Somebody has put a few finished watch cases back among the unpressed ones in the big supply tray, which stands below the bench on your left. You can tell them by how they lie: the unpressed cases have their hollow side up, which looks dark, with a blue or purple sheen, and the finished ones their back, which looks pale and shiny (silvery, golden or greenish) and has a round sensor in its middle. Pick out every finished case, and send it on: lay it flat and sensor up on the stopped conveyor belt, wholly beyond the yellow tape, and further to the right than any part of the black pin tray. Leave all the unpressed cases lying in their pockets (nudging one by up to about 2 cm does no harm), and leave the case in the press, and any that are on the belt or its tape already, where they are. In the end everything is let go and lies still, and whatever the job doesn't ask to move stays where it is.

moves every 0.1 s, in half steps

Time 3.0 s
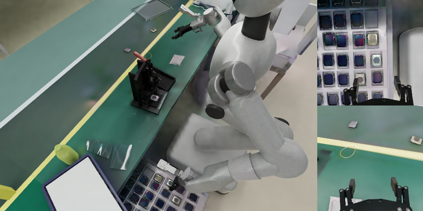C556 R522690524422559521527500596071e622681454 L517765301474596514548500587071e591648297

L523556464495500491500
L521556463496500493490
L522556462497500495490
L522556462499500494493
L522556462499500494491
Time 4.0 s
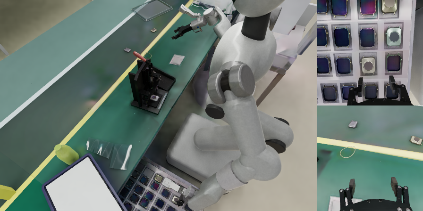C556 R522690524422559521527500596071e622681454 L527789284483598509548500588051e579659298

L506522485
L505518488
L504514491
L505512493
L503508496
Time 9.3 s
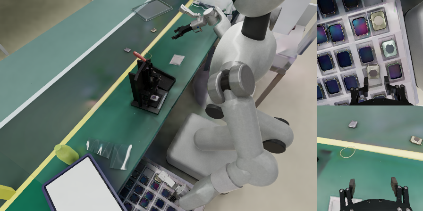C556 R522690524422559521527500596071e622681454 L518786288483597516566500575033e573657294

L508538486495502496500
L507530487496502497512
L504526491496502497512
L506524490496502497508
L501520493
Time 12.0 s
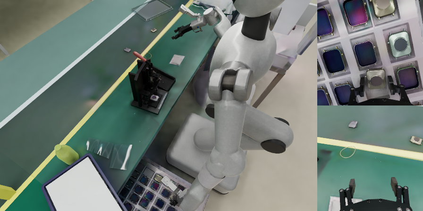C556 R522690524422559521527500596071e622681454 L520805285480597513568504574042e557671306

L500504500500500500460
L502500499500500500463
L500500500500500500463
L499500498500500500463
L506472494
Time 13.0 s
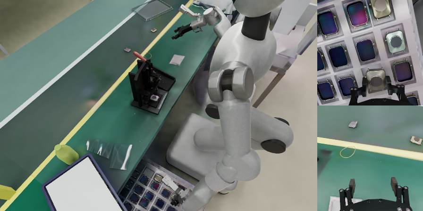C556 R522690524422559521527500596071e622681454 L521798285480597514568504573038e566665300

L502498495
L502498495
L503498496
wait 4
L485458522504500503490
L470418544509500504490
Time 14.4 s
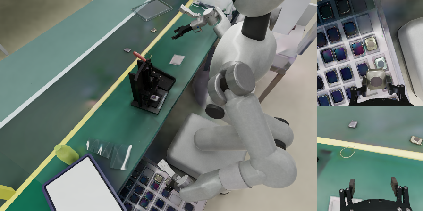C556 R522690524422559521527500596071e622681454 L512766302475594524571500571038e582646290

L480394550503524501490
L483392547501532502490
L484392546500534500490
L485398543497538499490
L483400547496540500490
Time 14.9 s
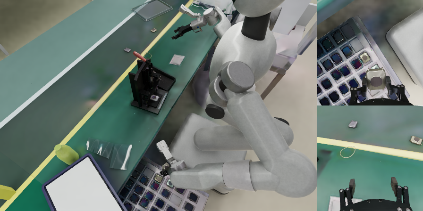C556 R522690524422559521527500596071e622681454 L507739314483594531588500547038e580631282

L484416546494538501490
L484432546494536501490e481486490
L484446548491536500490e475504493
L475452553492536502490
L476458559492538502490
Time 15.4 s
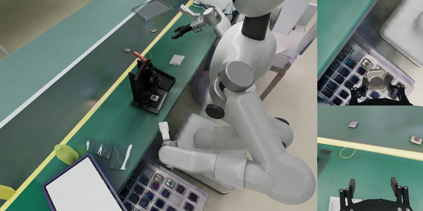C556 R522690524422559521527500596071e622681454 L504724327494596528599501516038e571626278

L477464561490540503490e438506487
L477472566490540503490e428512490
L477478568491538505490
L477484566489540504490
L480488566488540502490
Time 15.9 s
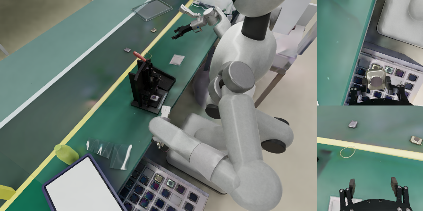C556 R522690524422559521527500596071e622681454 L499718342501598519598503482038e548624277

L477490566489540504490
L478490567489540504490
L477490566489540504490
L473492561487540505490
L470498553483540507490
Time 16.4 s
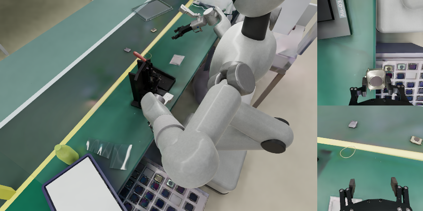C556 R522690524422559521527500596071e622681454 L494716360503599510587502450038e509605291

L478506558482542505490
L493522557489526501490
L497532543497512502490e459528553
L500524521e485534513
L501518506
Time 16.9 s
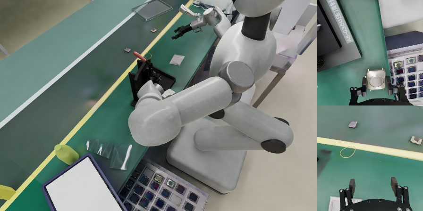C556 R522690524422559521527500596071e622681454 L492721370502600503577500437038e492601310

L498518501
L497512499500500500514
L500506500500502500513
L498502501500500500511
Le502508495
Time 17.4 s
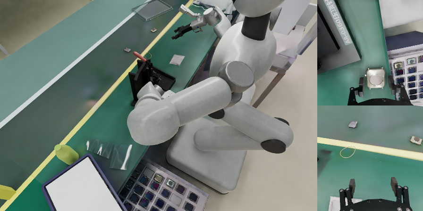C556 R522690524422559521527500596071e622681454 L492722370503600503577500436049e492602311

Le503508494
hold
hold
L496470493
L494442490
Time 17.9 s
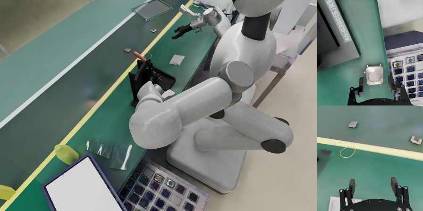C556 R522690524422559521527500596071e622681454 L492719369503600502577499437050e493602308

L494456497
L495484503
hold
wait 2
R499506470501492497500 L507498484504488500500
R500512443500486496500 L512500468508476498500
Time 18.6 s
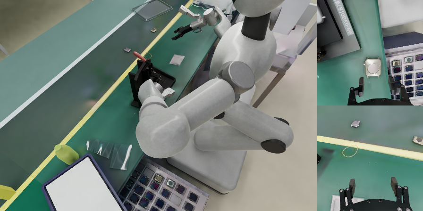C556 R522690520422560519524500597071e624681453 L492715367503600505581501441050e499602301

R503518427501482493500 L516502459510470497500
R504520429501482493500 L514500460511470499500
R504520429501482493500 L515502462511468499500
R504518429501482493500 L515504462511468499500
R503518427502482495500 L517506461511468499500
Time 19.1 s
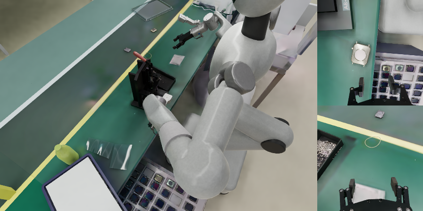C556 R522694502423564507508499600071e631679450 L496716356501599513593504465050e520613283

R504518429502482495500e521496481 L519508464512468498500
R504520426501482493500 L516510463512468498500e609544469
R502518426501484493500 L519514460510468497500e600528478
R503518427501482493500 L518518455508468498500
R503518427501482493500 L519520457510468497500
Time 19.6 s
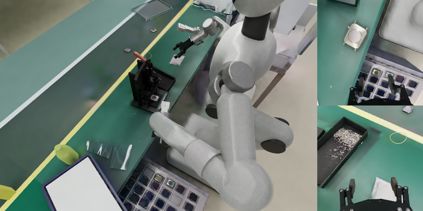C556 R522698484427568496492498600071e636678447 L500719346498597523600504492050e547624276

R504516429501482493500 L516524454508468498500
R503516427501482493500 L515528453508468498500
R503518427502482495500 L517532453509468500500
R503518427500482496500 L519536452506470499500e583522517
R503516436499484494500 L519534460505474497500e570524518
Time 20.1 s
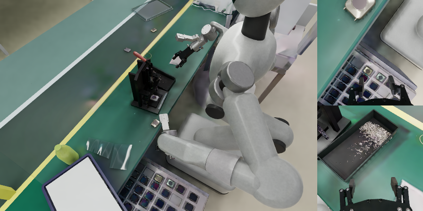C556 R523703466432572485477498597071e639676448 L504727335492596528598503519050e567628277

R501514437502484495500 L514536467506474499500
R498514432502482495500 L513542465507476501500
R498514428502482495500 L517544465506476499500
R495512430502482495500 L515548466503478498500
R489510428501482497500 L513550470504480500500
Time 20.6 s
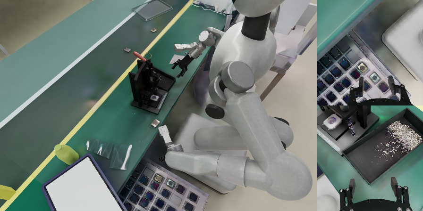C556 R522706449438575476462499593071e639676450 L507738327486594531593501538050e578633281

R488510431501482497500 L512550473503480501500e531528522
R488510431501484497495 L513550474502482499500
R484510431501484497495e473512497 L511552478503484501500
R484508431499482498500 L511552478503484501500
R479506429500482500500 L512554480502486499500
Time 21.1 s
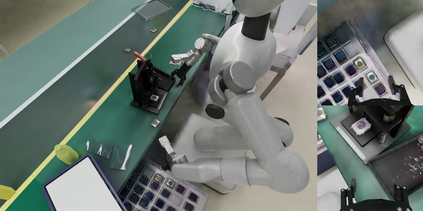C556 R519709431445577467449500586067e633679450 L510751321482594530586500551050e582640286

R477506430500484500500 L510554481500488500500
R475506431500484500500 L508554482500488500500
R474504434500484500494 L510554481500486500500
R473504432500484500494 L510554481501486502500
R472504433501484502495 L511554482500488500500
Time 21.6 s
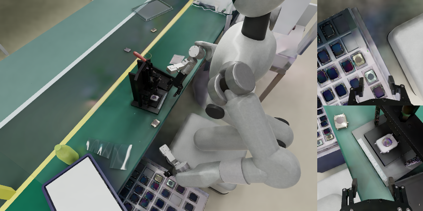C556 R514711414450577460437500578061e623681450 L513764316478593529580500560050e583647291

R471504432501486502500 L510556481500488500500
R468502431500486500500 L508556482500486500500
R469502433498488501500 L512554480500486500500
R466502436499490503495e452504476 L508554482500486500500
R469504433500490500495 L510556481499486498500
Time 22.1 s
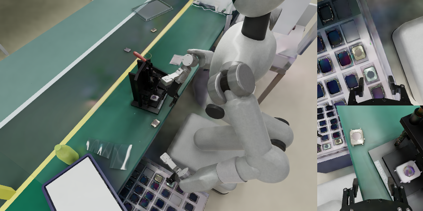C556 R507713397455577454429500570058e611683446 L515778311475593526572500569050e582655296

R467502434500490500500 L509554483500486500500
R464500433501492502500 L509554483499482498500
R466502436501492502500 L509552483497480495500
R471500445498494501500 L507544487497482495500
R476500461 L506534490498486497500
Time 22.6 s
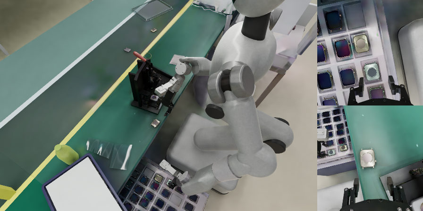C556 R500714382458577452425500566056e601683439 L517790307474595520562500579050e578663302

R481500467500498500500 L505528493498488497500
R484500472e476496498 L503522494498488497500
R484498477e478496501 L503518494498490497500
R488500484 L503516494498492497500
R491498484 L502514495496492497500
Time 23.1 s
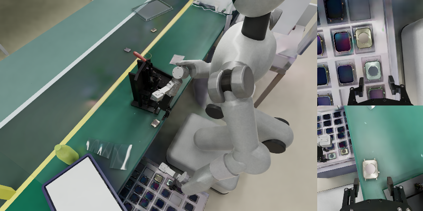C556 R496715376458577452424500566056e596682437 L518795305476596516555500583050e576666305

R492500486500498500500 L501512497497492499500
R492498486 L503510496499494498500
R493498488 L502508495
R494498490e489498509 L500508496499496498500
R495500491e489498513 L501508497499494498500
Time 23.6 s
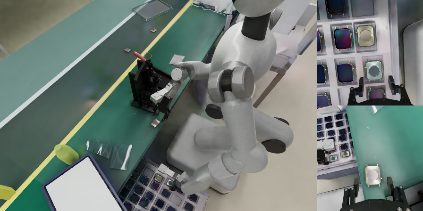C556 R495714373459577451424501565056e594681436 L518798305477596514552500586050e575668306

R496502500 L501504497
hold
hold
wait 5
R489518485500496500500 L494518501
R478536473 L489532504500502500500
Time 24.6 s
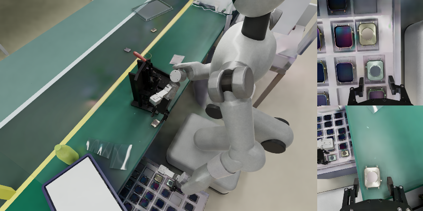C556 R493718372459577451423500564056e592681437 L518800304477596513550500587050e574669308

R484524479 L488522507
R492516491 L489516504
R493516492 L492520502
R496518493 L490520503
R498512497 L493514499
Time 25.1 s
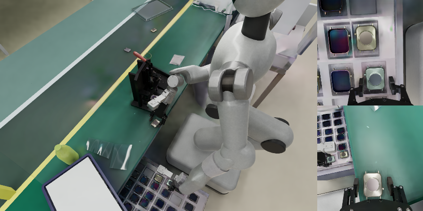C556 R491723369460577451423500564056e590680436 L517806306477596514550500586050e568672311

R499504498499498503460 L495506498498502501460
R501500497498498501460e497500511 L496502500498502501460
R502500499500500500460e496500509 L497500502500502500462
R499500503503500501464 L497498502500502500463
R498500501500500500464 L498500501500502500463
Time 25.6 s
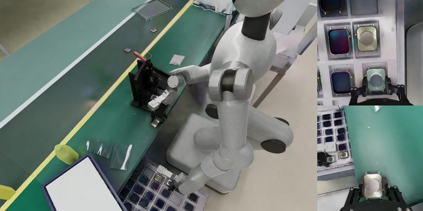C556 R491723369459577450422500563037e590680437 L517806305477596513551500586038e568672311

R500500500500500500464 L498500501501502502463
R503472505 L504470495
R508442509 L509442492
R501454506 L511456491
R497482502 L509486495
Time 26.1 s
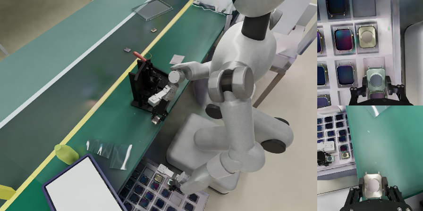C556 R492716370459577450423500563037e589680440 L517799305476596514552500586038e574668307

L502498499
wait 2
R516496525 L499472510503506501490
R531492551500504500490 L496446521505512504490
R538494563500506500490 L495438519503512505490
R539494561499506498490 L496440518503514505490
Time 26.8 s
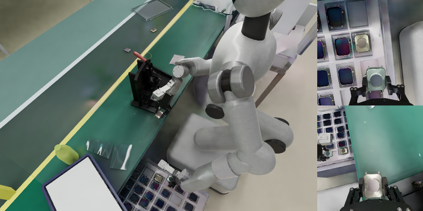C556 R498714380458577451424499565037e595681446 L516789309475595518558500582038e580663303

R536496564499508498490 L493438520504518507490
R534496564500510500490 L494440517504520507490
R536496564499510498490 L493438516503520505490
R536494564499510498490 L492436514501520502490
R533496566500510500490 L492436514501520502490
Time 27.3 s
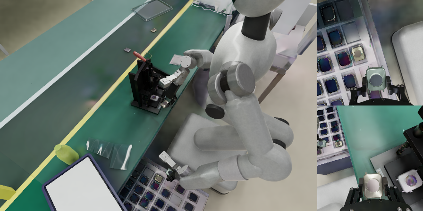C556 R505712396454577455430499571037e607682454 L514773314475593526571500571038e584653296

R532496565500512500490 L492436514499520503490
R533496566499514498490 L493436513498518501490
R532496565499514498490 L492436514500518500490
R530498566499514498490e556494498 L489436513500518500490
R528498567499514498490e557494491 L489434513497518499490
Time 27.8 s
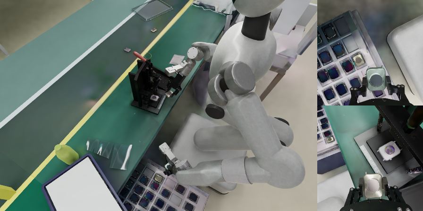C556 R512710413449577461438500579037e620680458 L512757318479593529581500559038e584643289

R529498564499514498490 L490436515497518499490
R524496567500516500490 L491436517500518500490
R520496569500516500490 L491436517500518500490
R518498568499516498490 L490436515497518499490
R507498569499518498490e524496482 L487438519497520499490
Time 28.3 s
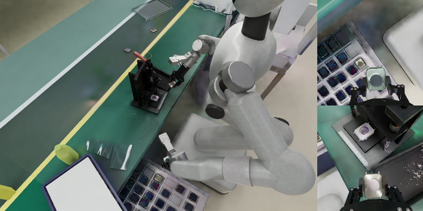C556 R517709431444577468450500587037e630678457 L509741323484594531589500545038e582634284

R499496572500520500490e514500476 L488440523498522501490
R493494568498520501490 L488442523498524501490
R482498565498522501490 L488450523498524501490
R472500564498522501490 L486456524498522501490e483498494
R466496563498522501490 L486458524497522499490e484504495
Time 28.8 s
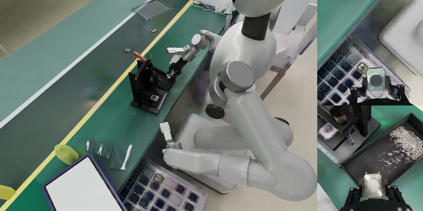C556 R513709448439577479467500594037e629679454 L507728329492594532597500526038e577629280

R457496561500522500490e453516478 L482462529498522501490
R448496555500522500490e442516475 L482468529499522503490
R446494547497520502490 L485472527498522501490
R443494550499520503490 L483476528498522501490
R442496551501522502490 L481478531498524501490e462510494
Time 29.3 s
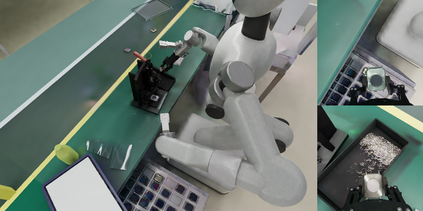C556 R501709463437577491485499599037e616682450 L504721336498595532600500507038e568628277

R441496547498520501490 L483480530498522501490e460510495
R441496547498520501490 L482484533499522503490
R441496550499520503490e433500478 L486488533499524503490
R442494544499520503490 L486488533498524501490
R442496544498520501490 L486492533498524501490
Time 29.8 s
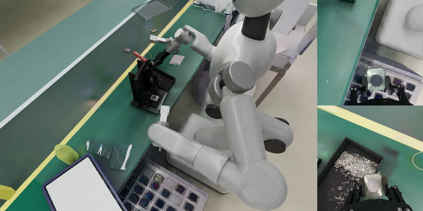C556 R488709475436577503504499600037e600682446 L500717344503595531599501486038e555628276

R440496545498520501490 L485496534498524501490
R441494547499520503490 L485498531498522501490e428480499
R440494545499518503490 L485496531498522501490e426474503
R440496545498520501490 L485498531498524501490
R442494544498520501490 L484498532498524501490
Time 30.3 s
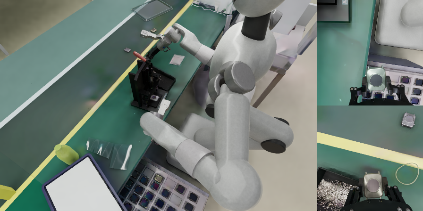C556 R474710488438577514522499598037e584678443 L497717352510595528594500467038e537623277

R440492541499518503490e445476520 L483498530498522501490
R441496547499518503490 L483498530498524501490
R443498550500518500490 L483500530497524502490
R442502549500518500490 L483500530497522502490
R441504547501518502490 L484500529497524502490
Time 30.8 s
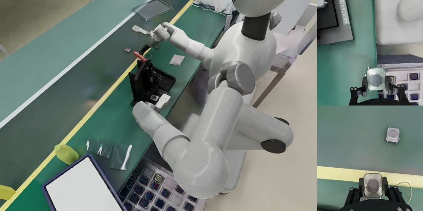C556 R460711500441577525538499592037e570671449 L494716361514596526586501449038e515610286

R445506545501516502490 L484502525497524502490
R447518541498514501490 L491514526496520500490
R449526540498512501490 L492522530497514502490
R454530537500510500490 L495522528498514501490
R468514520 L498514517499508498490
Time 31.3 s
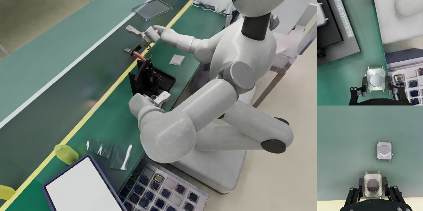C556 R449718510444577532548499588037e559661456 L492719368517596521578500437038e499600300

R482510508e488478527 L499512510e491516508
R487518505e495486528 L500512509e496520500
R500524512 L502516503
R500518504 L498520501
R498510501500502500514 L498512501500500500514
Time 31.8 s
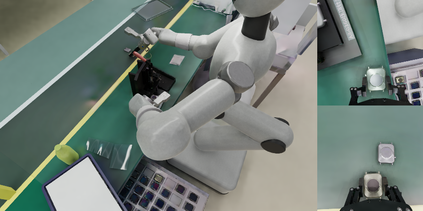C556 R447722511444577532549499587038e557658460 L492723369517596521578500437038e497603302

R500504500498502501514 L500504500500500500513
R497498499498500501511 L498500501501500502511
hold
hold
hold
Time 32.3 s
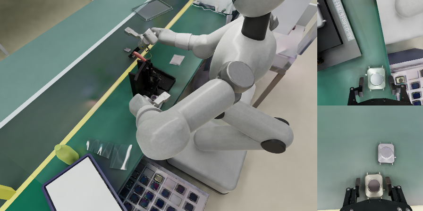C556 R447722511444577532549500587049e557658460 L492723370517596521577500437050e497603302

hold
R507472496 L497472495
R514444492 L497442490
R508460493e520520503 L495456498
R503492494e511508508 L495484503
R506506503
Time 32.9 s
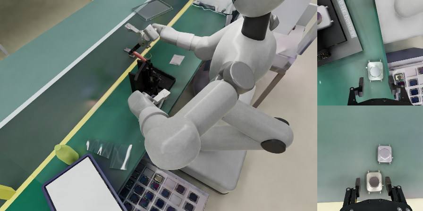C556 R448715510444577531549500587049e560661460 L491716368517596522578501437050e502602297

R503504501
hold
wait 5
R520490482500494500500 L508502486500488500500
R539478464500486500500 L514502472502476499500
R553480456500482500500 L520502466503470498500
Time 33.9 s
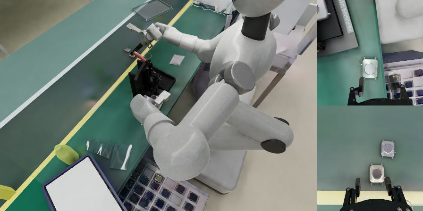C556 R453711505442577527543501590049e566666459 L493716364515596523584500445050e509606291

R557486459502482499500 L518500467503470498500
R556492457502482499500e569538521 L517502470503470498500
R555494455501482497500e569530528 L516502471504470500500
R561498461503482496500 L516502471504470500500
R558498456502482499500 L516506468504468500500
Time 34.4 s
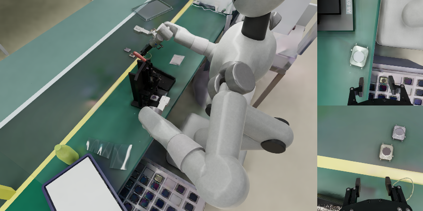C556 R466708493439577518528500596049e582674463 L497717355508596528595501469050e533621278

R559502453502480499500 L519508464503470501500
R558504451499480498500 L521510463503470498500
R558504456501480497500 L520512461503470498500
R559504462505480497500 L517514461502470499500
R559502458503482498500 L515516462502470499500
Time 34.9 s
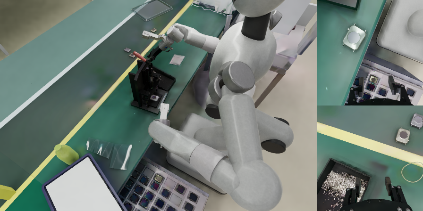C556 R479708481437577507511500599049e598676471 L501720346501595532600501495050e554627276

R559504453501480497500 L515518462502470499500
R557504454501480497500 L515522462502468499500
R557502454501480497500 L514526460502468499500
R559502450499480498500 L516530459502468499500
R559504450499480498500 L516534459502470499500e567524522
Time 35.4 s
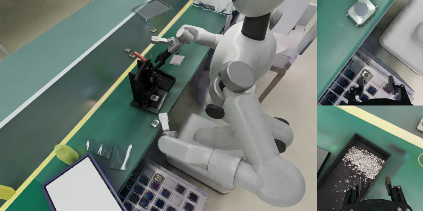C556 R493708469437578496493500600049e612674477 L504726337492594532598501522050e570629278

R553504456501482497500e549476534 L514532464502474499500e559526524
R552504454501482497500e545472539 L508534470502474499500
R556500457502480499500 L506540469501474502500
R559502453502480499500 L507544468503474501500
R556504448501480497500 L508546473502478499500
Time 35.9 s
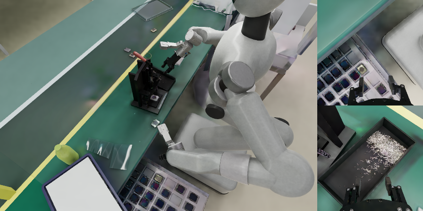C556 R506708456439578486477500597049e622668484 L507736329484594531590501543050e581635283

R552504441501478497500 L502550476502480499500
R548502443502478499500e522468531 L502550478503480501500
R539504439500478500500e511472531 L502550478500482500500
R531504437502478499500 L500552479500482500500
R524502433502478499500 L498550480501484502500
